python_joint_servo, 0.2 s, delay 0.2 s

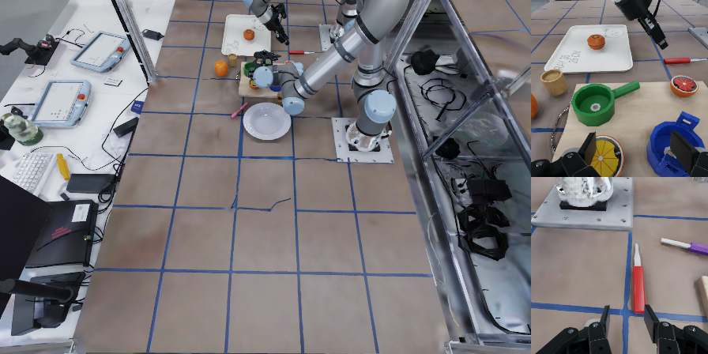R joints 91 -72 112 -90 -92 -182, 332 -245 66, -65 -6 -76, -8 100 0, 41. L joints -86 -106 -128 -43 39 -260, 452 66 104, -2 -79 -61, -100 3 0, 81. Camera 462 1122 1000, -2 -48 -88, -100 -1 3
right.servo_j([1.596, -1.265, 1.959, -1.578, -1.607, -3.178])
right.gripper.move(0.041)
left.servo_j([-1.495, -1.852, -2.232, -0.751, 0.678, -4.545])
left.gripper.move(0.081)

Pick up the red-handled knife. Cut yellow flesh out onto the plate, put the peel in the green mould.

right.servo_j([1.628, -1.234, 1.976, -1.466, -1.559, -3.122])
right.gripper.move(0.040)
left.servo_j([-1.432, -1.937, -2.160, -0.786, 0.622, -4.493])
left.gripper.move(0.082)
